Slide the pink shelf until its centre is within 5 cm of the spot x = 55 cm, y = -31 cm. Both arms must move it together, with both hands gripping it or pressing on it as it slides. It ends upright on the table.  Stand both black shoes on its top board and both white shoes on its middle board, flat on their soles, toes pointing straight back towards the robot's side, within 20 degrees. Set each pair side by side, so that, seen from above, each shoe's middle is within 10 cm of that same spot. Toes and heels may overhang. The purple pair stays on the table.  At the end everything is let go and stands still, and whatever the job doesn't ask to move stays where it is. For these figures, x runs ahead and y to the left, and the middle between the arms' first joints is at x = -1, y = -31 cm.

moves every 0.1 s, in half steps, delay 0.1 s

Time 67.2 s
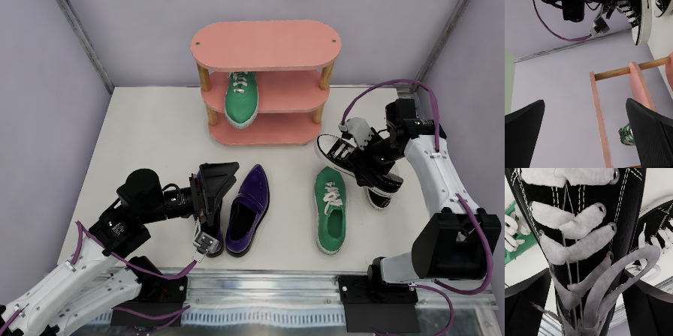C559 R568696365467590528558497581074 L489650337596510524485597518088

R392434500524432520490 L496598494468500526500
R392434496522432520490 L496596494468500526500
R396436490522432520490 L496596496468500526500
R398436486520432518490 L496596496468498526500
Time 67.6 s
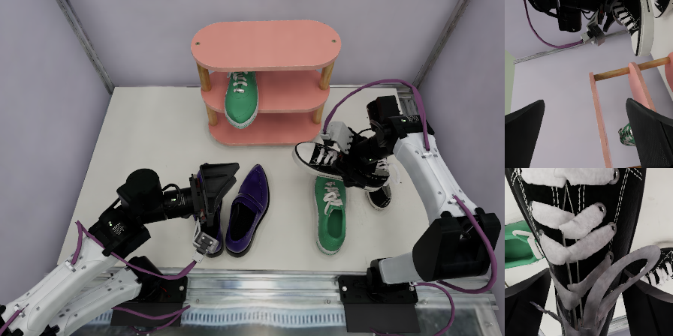C559 R556692362457588519532495595074 L489650337597510524485597519088

R404434480520432518490 L496596496468498524500
R406432474520434518490 L496598496466498526500
R412432470520434518490 L496598496466498526500
R420432468520438518490 L496598496466498526500
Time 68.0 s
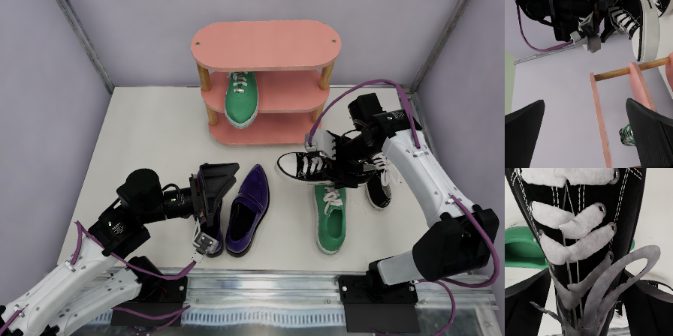C559 R546688358452587509504491600074 L489650337597510524485597519088

R434438474516450518490 L496598496466498526500
R442440478516456518490 L496598496466498524500
R446444482514462518490 L496594496468498524500
R446446482514464518490 L496588498470498522500
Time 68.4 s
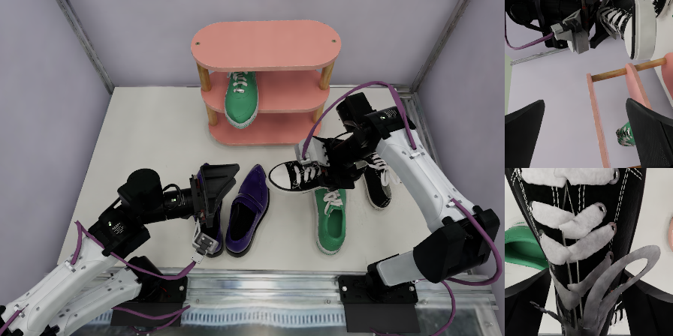C559 R541684354451587503484488598074 L489652337596512524483597517088

R448446484512468518490 L496584498472498522500
R454450488510474518490 L496582498472498520500
R456452490510478520490 L496582498472498520500
R456452492510478520490 L496580498474498520500
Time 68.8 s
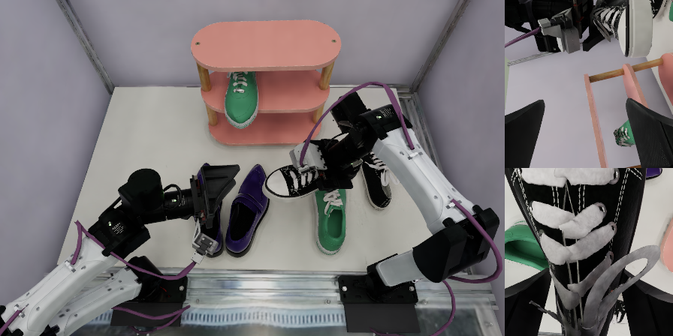C559 R539682352451587500475486596074 L489652336596513524483597517088

R454452490510478520490 L496580498474498520500
R454450490510478520490 L496580498474498520500
R458452492510482520490 L496580498474498520500
R462456494508486520490 L496580498474498520500
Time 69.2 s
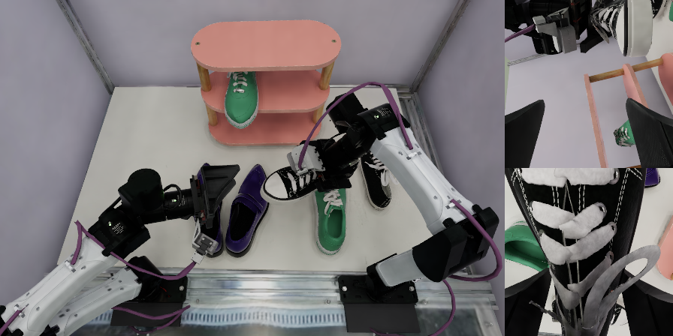C559 R537681351451587499470484594074 L489653336596514524482597516088

R466458496508488520490 L496578498474498518500
R466458496506488520490 L496568498478498516500
R466458496506488520490 L496552498482498512500
R466458496506488520490 L496534498486498510500
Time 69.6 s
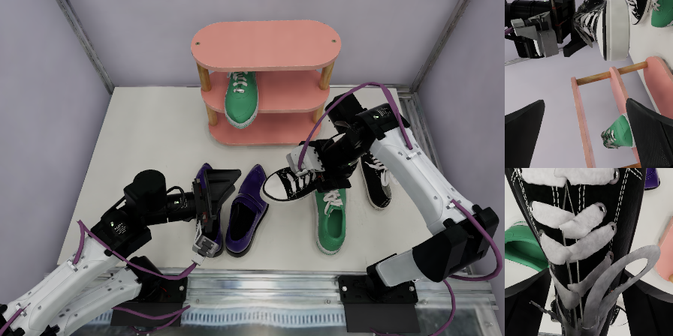C559 R537681351451587498469484594074 L489658336595519523478597510088

R466460496508490520490 L498530498488498508500
R466460496508490520490 L498530498490500508500
R468464496506490520490 L498526498490500508500
R474468498506492518490 L498526498490500508500
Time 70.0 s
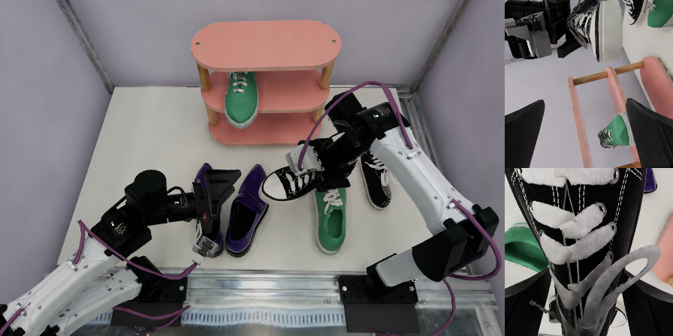C559 R536680351450586498468484593074 L489659337595520523477597509088

R474468498506492518490 L498526498490500506500
R476468498506492516490 L498524496492500506500
R476468498506494516490 L498522496492500506500
R476468498506494516490 L498522496492500506500
R478470498506494516490 L498522496492500506500
R478470498506494516490 L498522496492500506500
R478470498506494516490 L498522496492500506500
R478470498506494516490 L498520498492500506500
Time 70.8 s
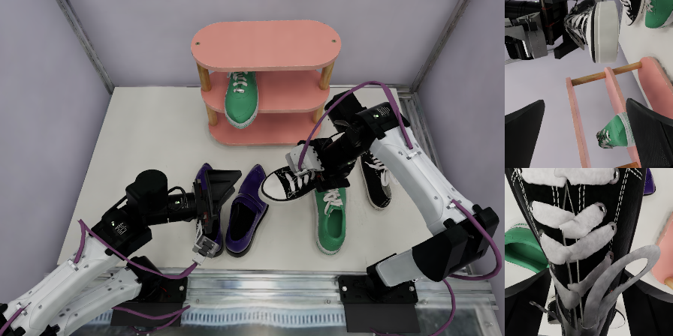C559 R535680351449586498468483593074 L489661336595522523476597507088

R478470498506494516490 L498516498494500504500
R478470498506494516490 L498512500
R478470498506494516490 L500508500
R478470498506494516490 L500506500
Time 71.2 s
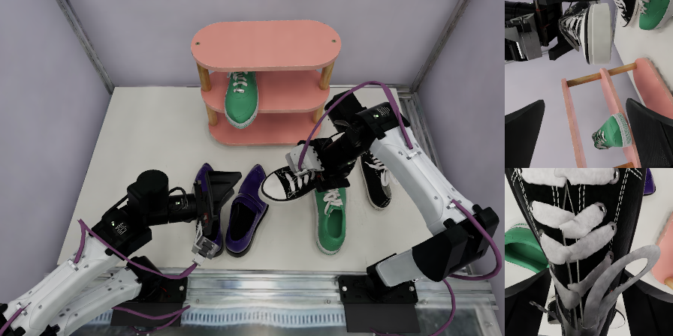C559 R535679351448586498467483593074 L489662336595523522475597506088

R478470498506494514490 L500506500
R484476498504496512490 L500506500
R490484498504496508490 L500506500
R494490498 L500506500
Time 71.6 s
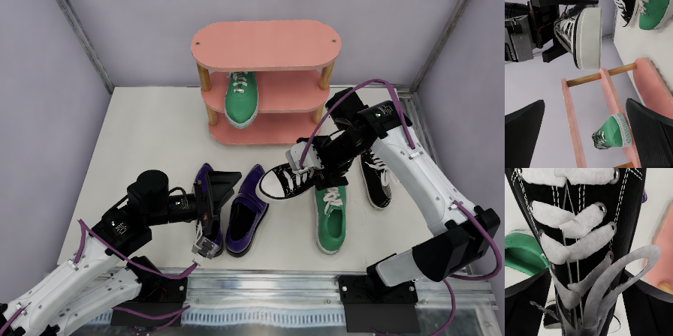C559 R533677351445583498467480592074 L489662336595523522475597506088

R496492498 L500506500
R496492498 L500504500
R498492498
R498492498
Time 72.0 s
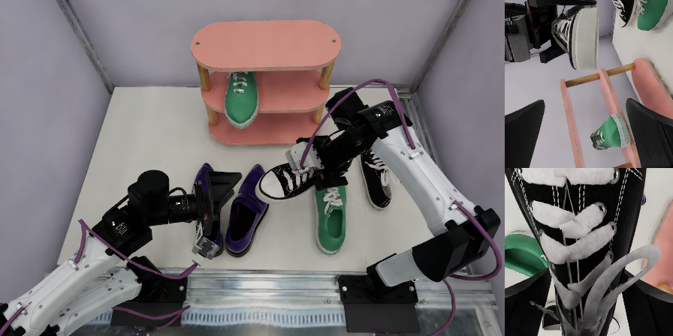C559 R533677351444583498466480592074 L489662336594524522474596505088

R498492498
R498492498
R498492498 L510496510500490500500
R498492498 L522492522500480502500
R498494500 L550490522502482502500
L574478520504486498500
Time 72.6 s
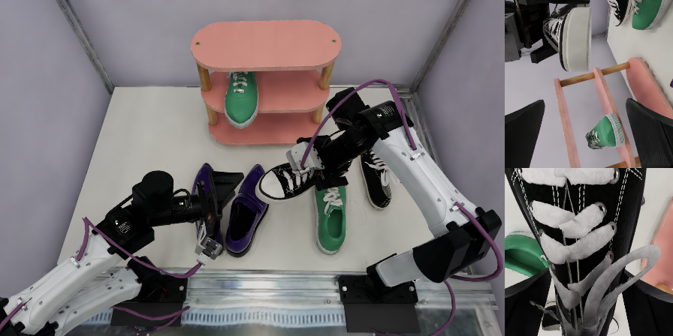C559 R533676351444583498466479592074 L492666337593529524470595500088

L554460522510486492500
L558446526514488484500
R494500500 L564440526516492480500
R494500500 L562442518514496480500
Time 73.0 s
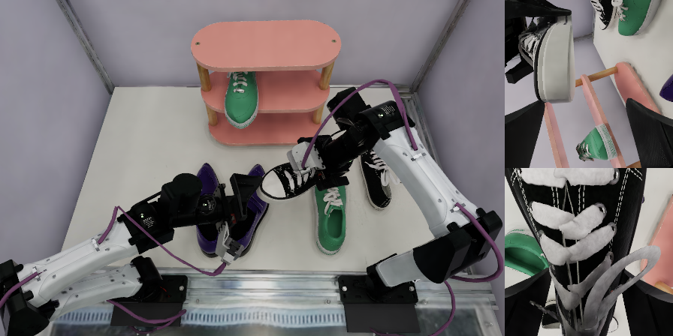C559 R533676351444583498466479592074 L501670338591534526466594498088

R496500502 L568456520512498484500
L566468520508498488500
R496500502 L560472514508500490500
R496500502 L552476510506500492500
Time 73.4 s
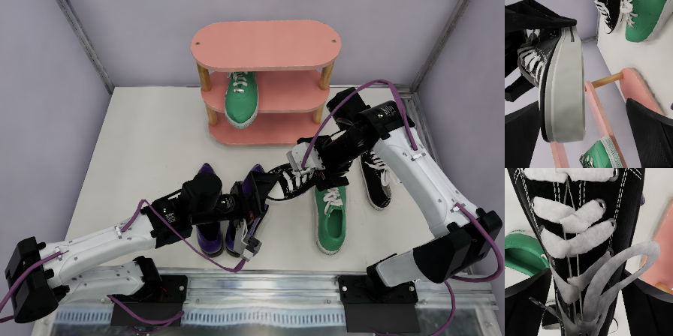C559 R533676351444583498466479592074 L511673342591533526466594499088

R496498502 L530474504506500492460
R494498502 L518470500506500492460
R494498502 L512476496504500496460
R494498502 L508490494500500500460
